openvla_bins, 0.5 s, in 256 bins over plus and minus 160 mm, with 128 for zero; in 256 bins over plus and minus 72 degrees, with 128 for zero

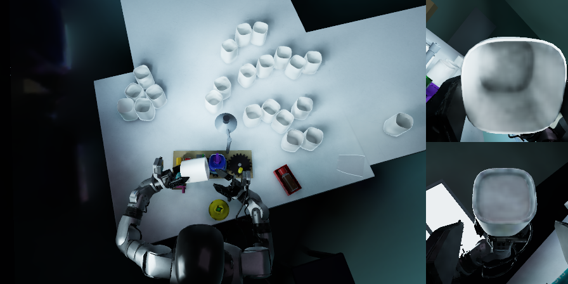R 13 130 961, -80 -54 -28, 5 -52 85, 79. L -90 106 949, 89 -38 -27, -4 52 -86, 71. Camera 1150, 0 -33 -94

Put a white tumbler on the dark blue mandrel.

114 118 123 127 128 129 255 128 128 128 128 128 128 93
